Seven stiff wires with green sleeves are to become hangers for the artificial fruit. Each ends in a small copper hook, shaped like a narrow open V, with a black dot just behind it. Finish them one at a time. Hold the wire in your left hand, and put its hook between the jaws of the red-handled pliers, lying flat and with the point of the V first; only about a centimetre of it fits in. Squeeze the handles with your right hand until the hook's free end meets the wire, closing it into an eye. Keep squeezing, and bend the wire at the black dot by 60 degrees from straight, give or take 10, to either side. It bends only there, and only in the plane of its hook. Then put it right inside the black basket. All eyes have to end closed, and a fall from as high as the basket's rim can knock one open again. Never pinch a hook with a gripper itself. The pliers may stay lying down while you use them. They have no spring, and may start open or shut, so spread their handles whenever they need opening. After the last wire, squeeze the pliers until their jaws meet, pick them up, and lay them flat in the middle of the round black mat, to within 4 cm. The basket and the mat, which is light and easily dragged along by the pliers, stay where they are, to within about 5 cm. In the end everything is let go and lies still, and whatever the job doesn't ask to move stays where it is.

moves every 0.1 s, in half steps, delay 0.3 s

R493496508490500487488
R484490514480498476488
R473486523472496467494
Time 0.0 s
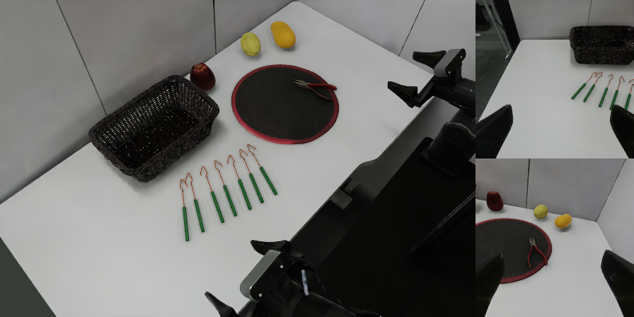C557 R600664421429524567563479575100 L502648297431544558566504575100

R465486529471496465500
R457498535470494463500
R451506538470494463500
R447516542468494464500
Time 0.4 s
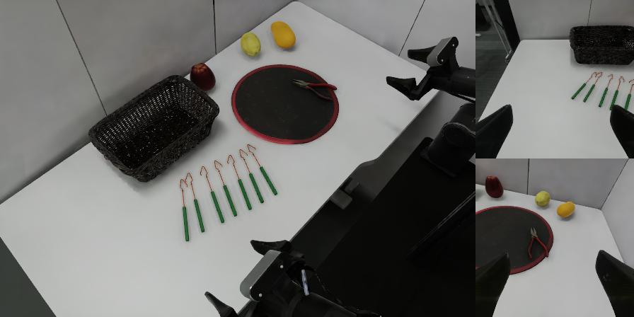C557 R598663423433541563560480577089 L502648297431544558566504575100

R444524546468494464500
R444534546468494464500
R445542547469494466500
R448552546470496468500
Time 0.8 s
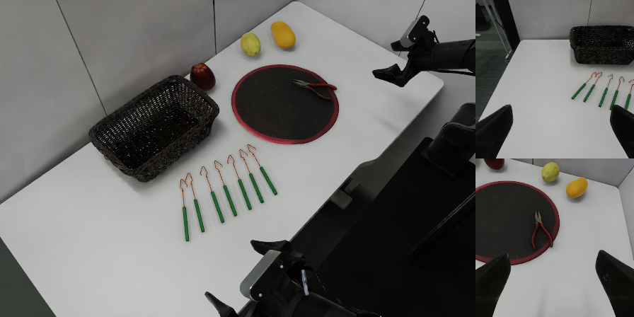C557 R590665428443564551553482583089 L502648297431544558566504575100

R449556543471496471500
R454564539472496473500
R455564536473496475500
R460570532474496477500
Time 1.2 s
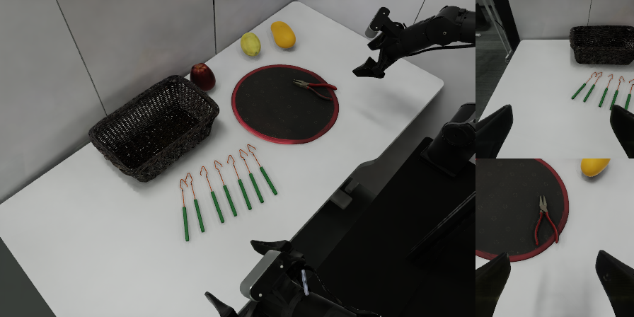C557 R583671434454580538548487587089 L502648297431544558566504575100

R463572530476496476500
R478550519484496483500
R483546516485496487500
R484544514486496489500
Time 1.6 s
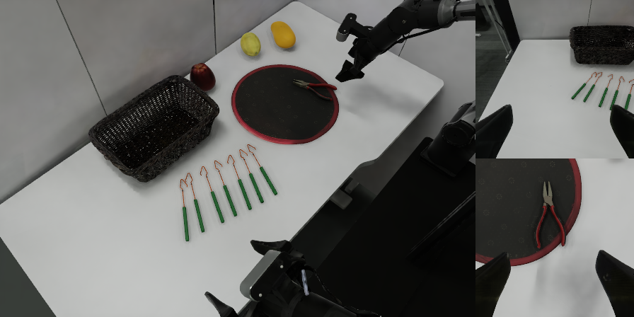C557 R575683440468592521544494590089 L502648297431544558566504575100

R483546515486498489500
R489534509490498492500
R493528508492500493500
R493524508492498493500
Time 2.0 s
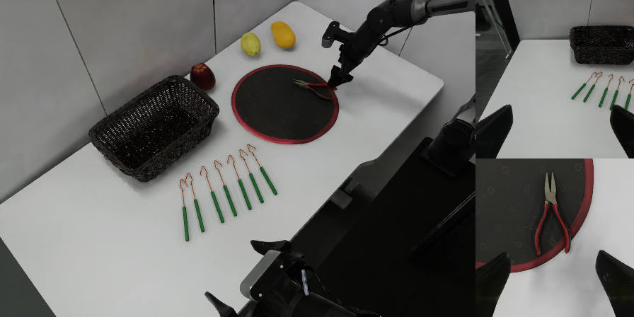C557 R572691442475596513542499591089 L502648297431544558566504575100

R493524508492500493500
R494522505493500494500
R495520504494500496500
R495518504494498496500
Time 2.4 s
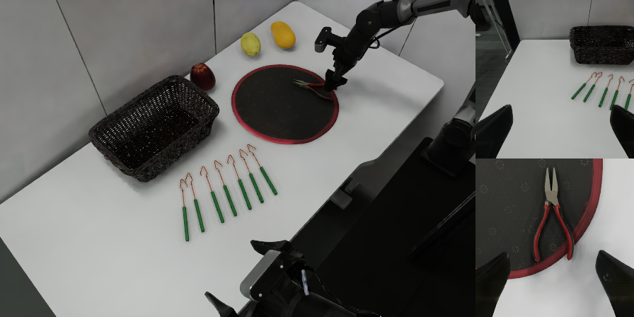C557 R571696443479597509541501591089 L502648297431544558566504575100

R495518504494498496500
R495516504494498496500
R499510503
R502506504
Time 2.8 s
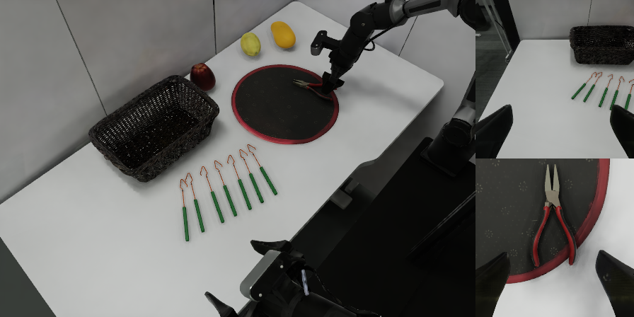C557 R570699443482598505541503591089 L502648297431544558566504575100

R502502504
hold
hold
hold
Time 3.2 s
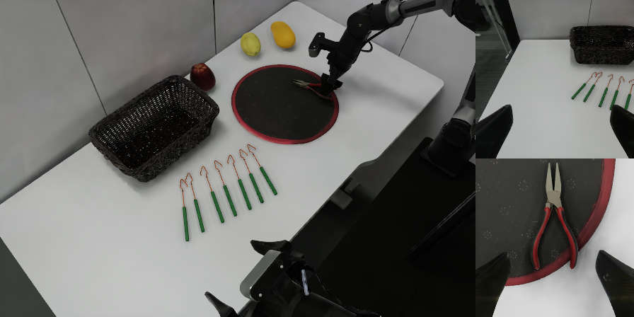C557 R569700443483598504540504591089 L502648297431544558566504575100

hold
hold
hold
hold
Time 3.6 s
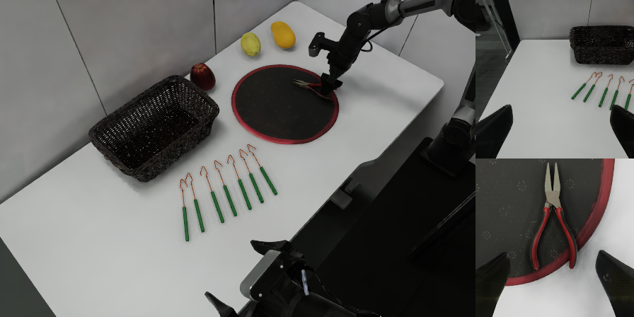C557 R569701443483598503540504591089 L502648297431544558566504575100

hold
R502514499500502500500
R504526498
R502532499
R504534498
R502526499
R502522499
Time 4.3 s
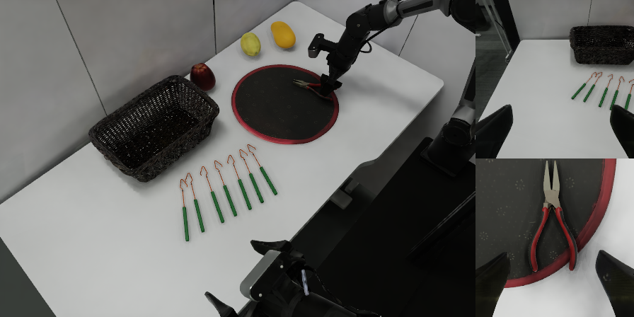C557 R570702444483599503541504591089 L502648297431544558566504575100

R502520499
R504518498
R504518498
R503518497
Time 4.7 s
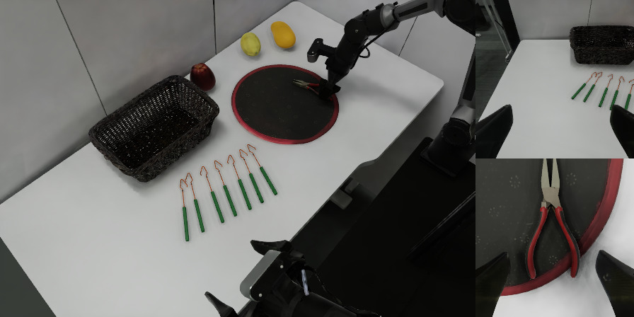C557 R570706444483599503541504591089 L502648297431544558566504575100

R503518497
R503514497
R503510497
R502506499
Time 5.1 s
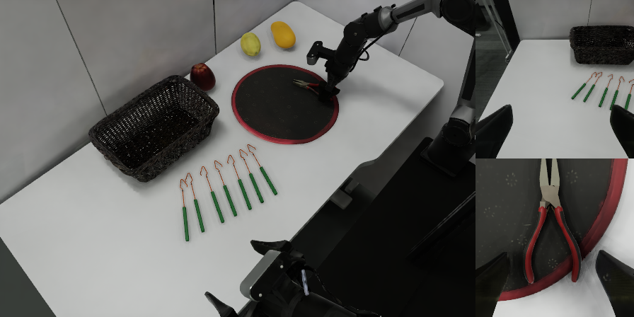C557 R570708444483599503541504591089 L502648297431544558566504575100

R503506497
R503506497
R503504497
R502504499
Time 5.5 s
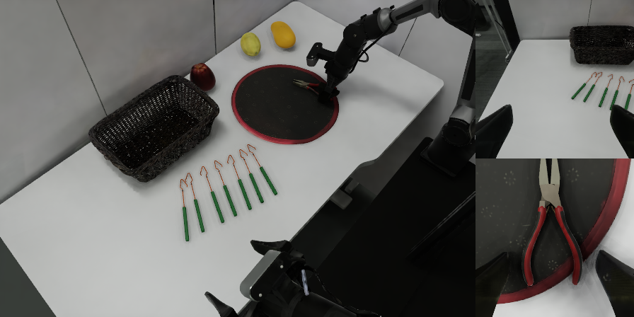C557 R570709444483599503541504591089 L502648297431544558566504575100

hold
hold
hold
hold
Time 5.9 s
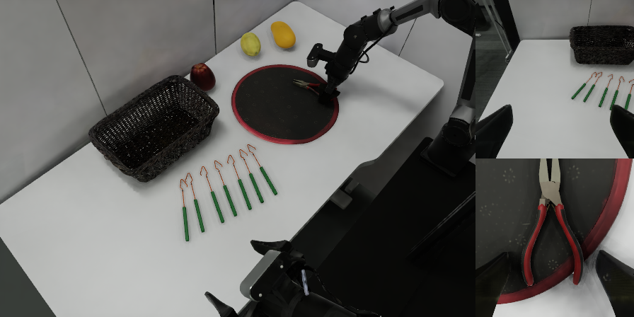C557 R570710443483599503541504591089 L502648297431544558566504575100

R500500500499502498460
R500500500499502498460
R500500500499502498460
R500498500500500500460
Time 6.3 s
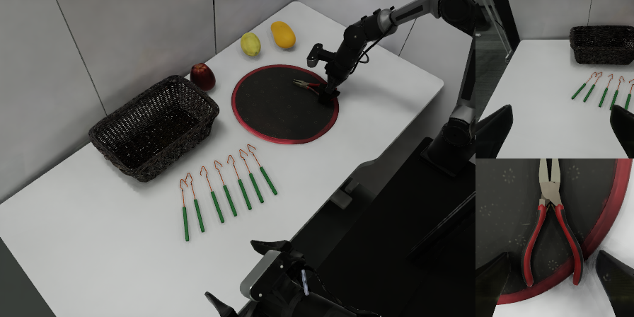C557 R570710443483598503541504591089 L502648297431544558566504575100

R499498498500500500460
R500498500500500500460
R500498500500500500460
hold
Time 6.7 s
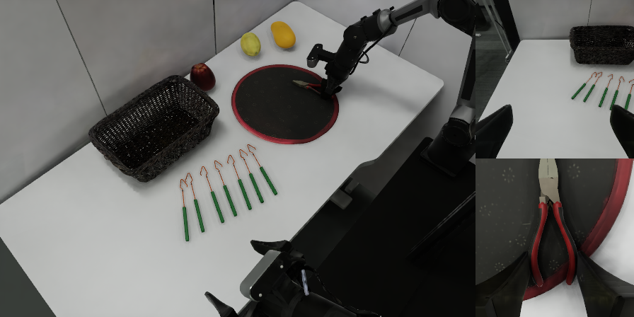C557 R570710443483599503542504591048 L502648297431544558566504575100

hold
R497476499500490500490
R497454497500482500490
R494446496502468499490
R488446499503458501490
R488460497503452503490
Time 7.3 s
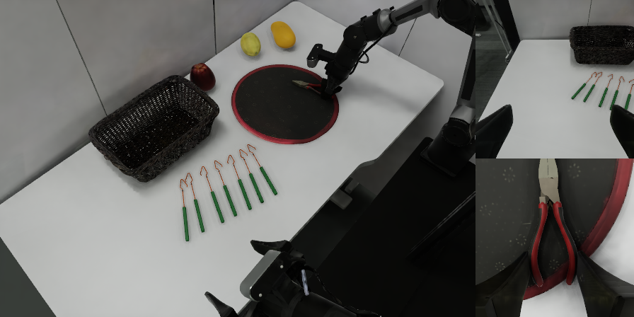C557 R570709443484599502540505591048 L502648297431544558566504575100

R488468497502450504490
R488476497502452504490
R488478497502452504490
R488482497502452504490
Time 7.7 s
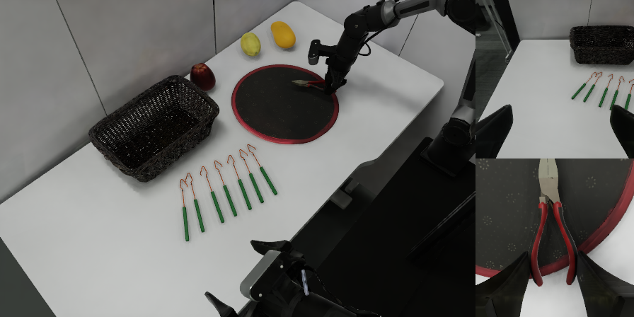C557 R570703442485599498519505598048 L502648297431544558566504575100

R489484496502452504490
R489488496501452502490
R491494495501452502490
R491496495501450502490
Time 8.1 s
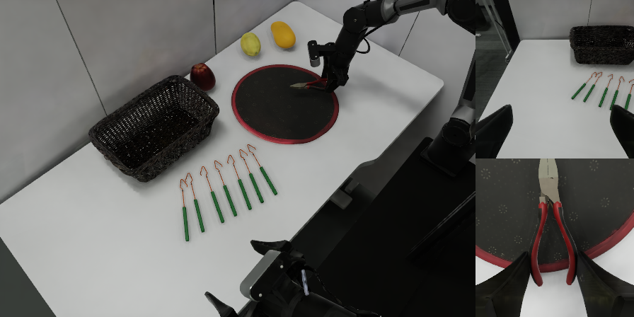C557 R569701442485599495495505600048 L502648297431544558566504575100

R490498493501450502490
R489496494501450502490
R489498494501452502490
R490498492499452503490
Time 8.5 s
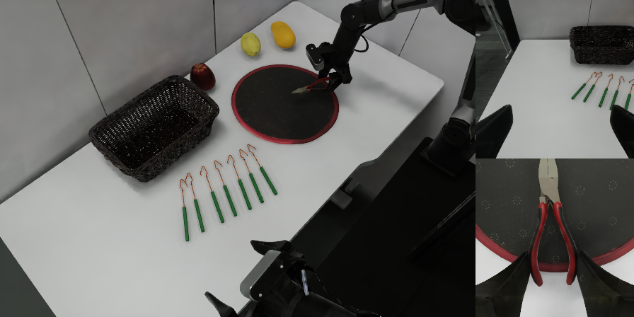C557 R568700442487599491466504594048 L502648297431544558566504575100

R489500490499450503490
R489502490499452503490
R489504490501454502490
R489506490500458500490
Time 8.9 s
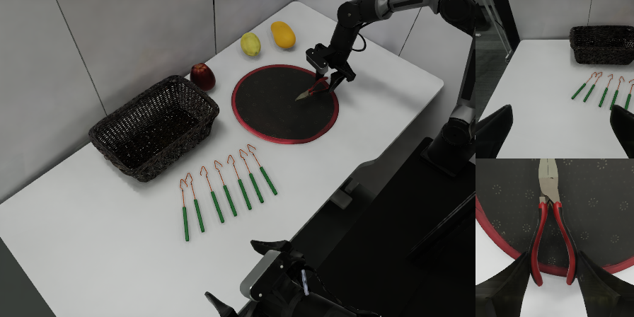C557 R567700442490599488443504582048 L502648297431544558566504575100

R489510490498460501490
R490520492498470501490
R493526494501478502490
R493524494501488502490
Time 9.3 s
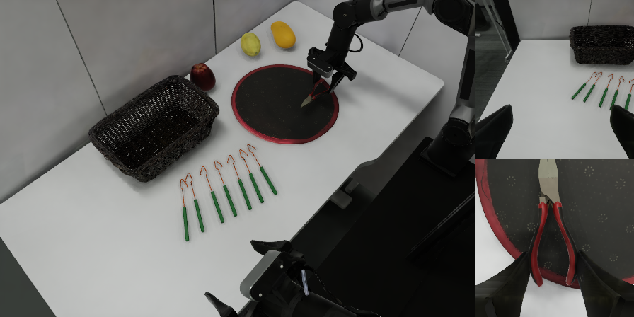C557 R566701442493599485425504566048 L502648297431544558566504575100

R494524496501492502490
R496522495
R497522495
R497520493
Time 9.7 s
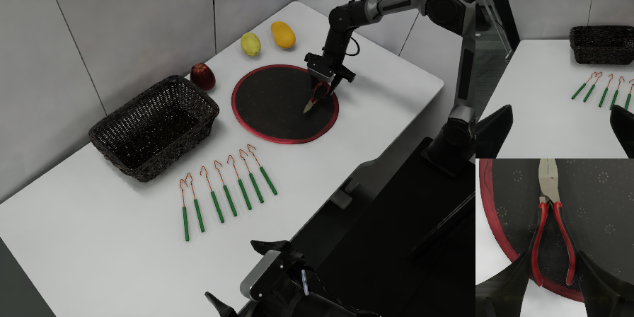C557 R565705442494599484419505558048 L502648297431544558566504575100

R497520493
R495520494
R497516493
R497510493
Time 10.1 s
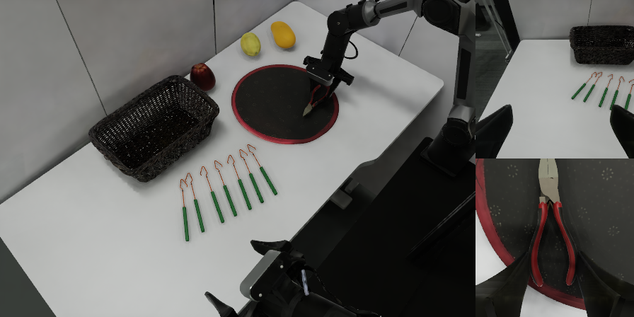C557 R565708442495599485418505557048 L502648297431544558566504575100

R497506493
R495504494
R497504493
R497502495
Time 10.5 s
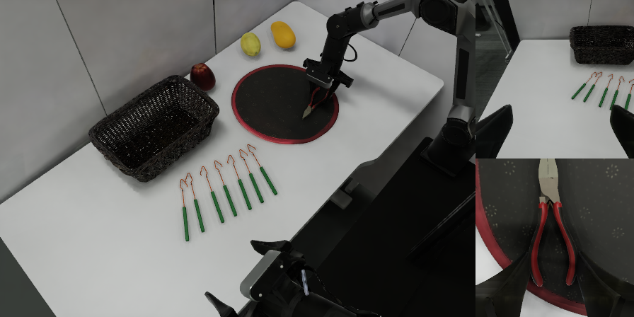C557 R565709442495599485418505557048 L502648297431544558566504575100

R498502496
hold
hold
hold
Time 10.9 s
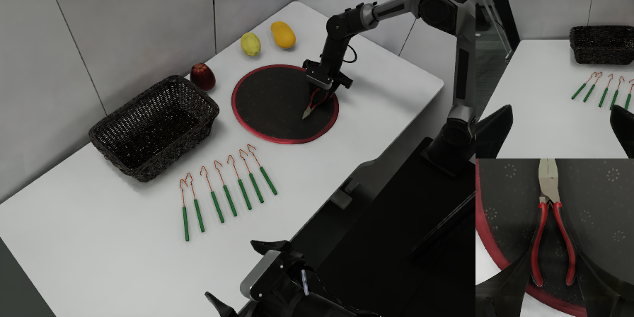C557 R565710441494599484418504556048 L502648297431544558566504575100

hold
R500500500500500500515 L481488515496496491460
R500500500500500500515 L461478529492492482460
R500500500500500500513 L444470546492488477460
L434468552493486479460
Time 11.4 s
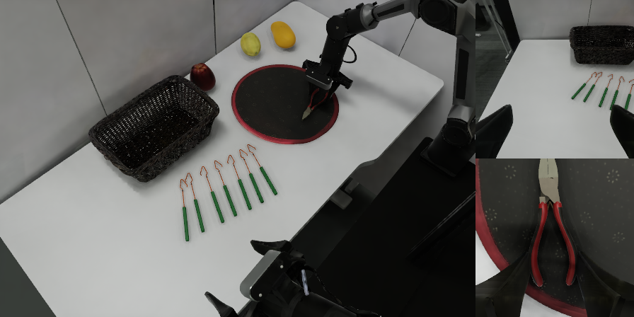C557 R565710441494599484417504556048 L501648297432545557566505575093

R500480500493500503500 L431476556493486481463
R499462498484500509500 L431484556493486481479
R497446499477498513500 L444492565494496483494
R497434503474496514500 L457498575494504487500
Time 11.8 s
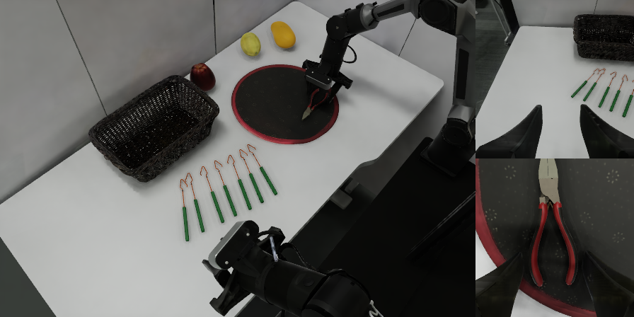C557 R565710441494598484417504556061 L494646304436558550563501578030

R498448505478522504500 L472504583495512489500
R500466504481550491500 L480508586495514489500
R502482504483572482500 L487512587495514489500
R503488505484582479500 L492514587496514491500
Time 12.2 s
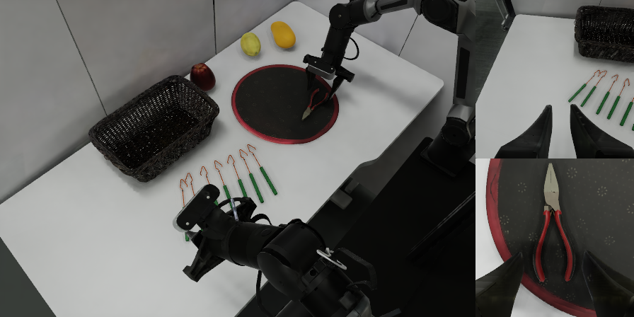C557 R564704440489595472417507555061 L486647314442568546561499579017

R501488506485584476500 L496518588494514492500
R501488506485586476500 L500520586494514492500
R503490505485586476500 L504524586494514492500
R503490505485584476500 L508526584495514494500
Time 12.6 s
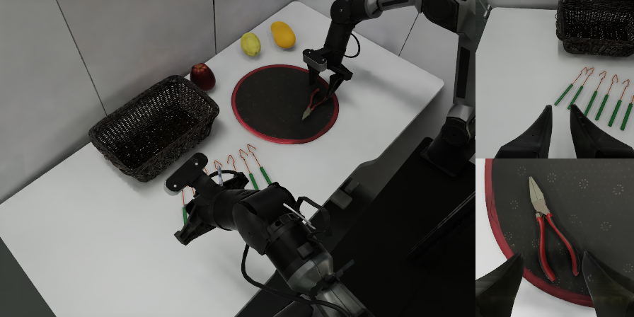C557 R564702439488594468442520579061 L485650328452574547568498573017

R503490505485584476500 L513530582495514494500
R504490505484584474500 L517530580495514494500
R504490505484584474500 L521534579495512494500
R504490505485584476500 L523536578495512494500
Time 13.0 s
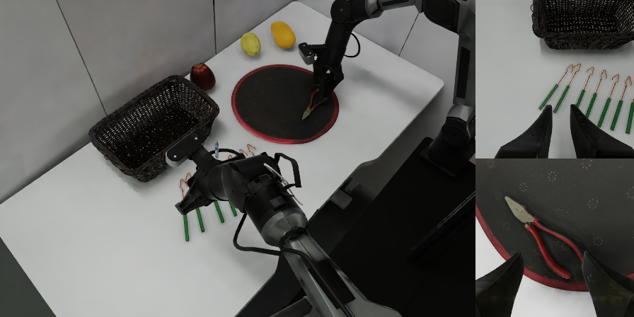C557 R564702438486593467486532594061 L486656340460580545574498568017

R503490505485584476500 L525538574496512495500
R503490505485584476500 L529540573494512496500
R503492503484584474500 L533542571494512496500
R503492503484584474500 L535544567494512496500
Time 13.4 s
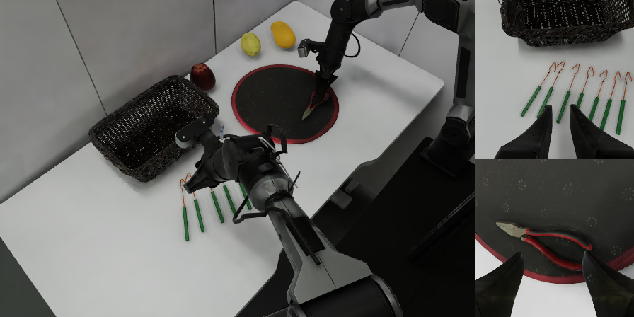C557 R564701436484593466533537587061 L490663352468584544578498562017

R503490503484584474500 L538546564494512496500
R503490503484584474500 L541546560494512496500
R503492503485584476500 L543548560495512498500
R503490505485584476500 L544550557497512497500
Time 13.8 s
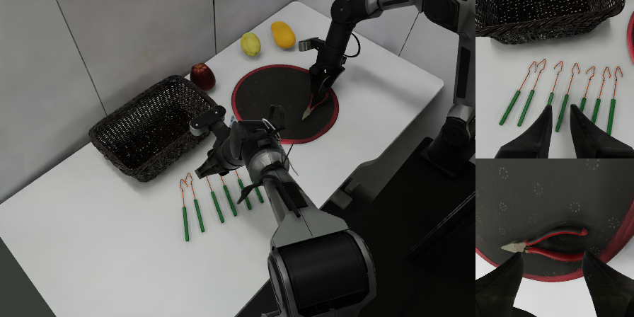C557 R563701436482593467572535559061 L496672362473587541583499556017

R503490505485584476500 L547550553497512497500
R502492504484584474500 L548552551494512496500
R502492504484584474500 L550552547495510498500
R502490504485584476500 L551554543495510498500
